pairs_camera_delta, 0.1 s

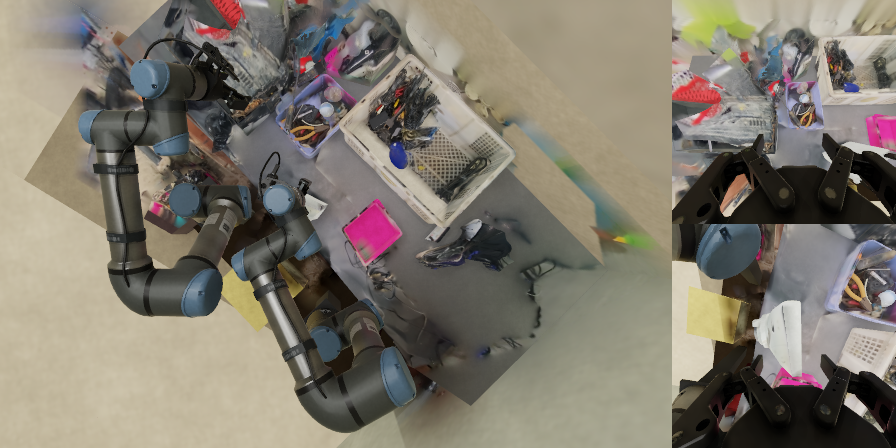R -120 -73 1152, 6 -5 100, 49 -87 -7, 88. L -272 -379 988, 35 -28 89, 69 72 -5, 88. Camera 1400, 0 -3 -100

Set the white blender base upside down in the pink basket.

R: position x=-19 y=+1 z=+7 rotation rx=-1.2 ry=+0.3 rz=-3.6
